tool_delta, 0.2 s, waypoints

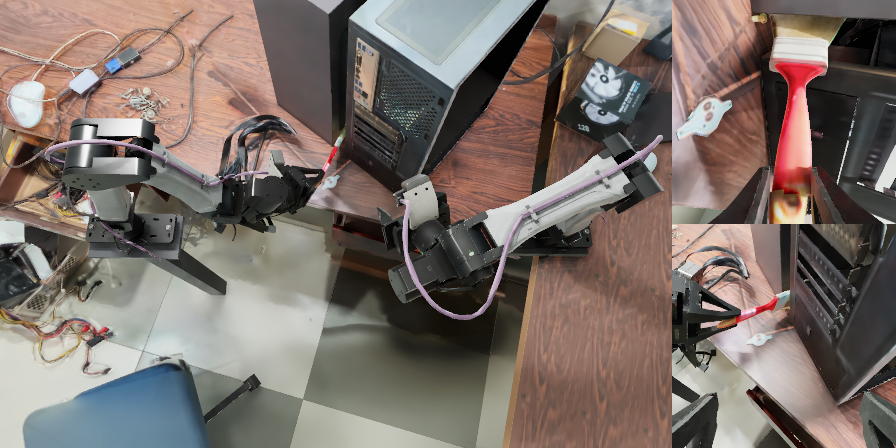R 115 757 281, -38 51 77, 90 0 44, 74. L -47 901 399, 72 41 57, 28 -91 31, 20. Camera 979, -1 95 30, 100 1 0

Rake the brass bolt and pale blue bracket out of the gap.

R500500500500500500501 L504503508501502502480
